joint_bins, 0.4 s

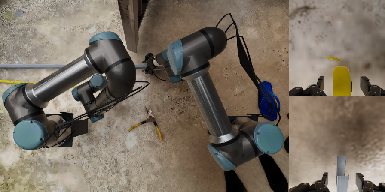R joints 116 -11 100 -193 -64 -61, 411 30 36, 0 49 -87, -100 -1 -1, 57. L joints 29 -9 135 -217 -90 -151, 256 264 32, 0 0 -100, -100 0 0, 71. Camera 82 4 1352, 10 2 -100, 1 -100 -1

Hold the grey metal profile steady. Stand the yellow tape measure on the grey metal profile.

128 128 128 128 128 128 165 128 128 128 128 128 128 204
